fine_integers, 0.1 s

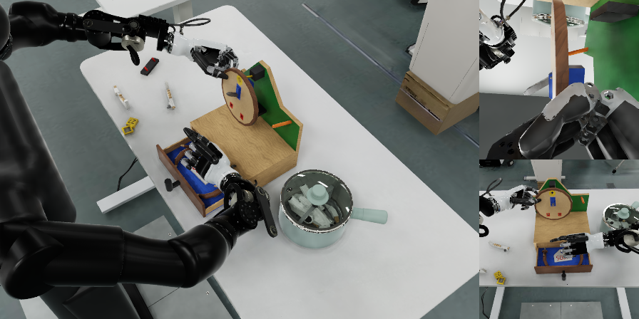R 375 24 180, 5 78 62, 30 58 -75, 52, tips -68 124 183, -64 187 195, -65 125 143, -84 131 130, -103 137 119. L 539 85 221, 9 -99 -6, 99 9 -11, 8, tips 38 119 194, 42 163 208, 45 124 154, 66 127 145, 87 134 139. Camera 105 -620 998, 32 50 -81, 84 -55 0
37530,2373,17990,-8959,-876,-3114,5198,-6809,12351,18322,-6437,18723,19474,-6540,12511,14273,-8374,13090,13040,-10253,13724,11943,53880,8538,22092,11289,13756,-11953,828,3826,11938,19386,4168,16286,20770,4543,12406,15445,6615,12708,14534,8674,13387,13911

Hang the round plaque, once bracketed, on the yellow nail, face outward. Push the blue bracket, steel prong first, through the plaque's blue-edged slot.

37530,2373,17990,-8939,-869,-3134,4879,-6803,12414,18301,-6410,18811,19460,-6540,12511,14272,-8374,13090,13040,-10252,13724,11941,54629,8622,21995,11164,13967,-11722,0,3821,11917,19392,4168,16260,20764,4543,12406,15445,6615,12708,14534,8674,13387,13911
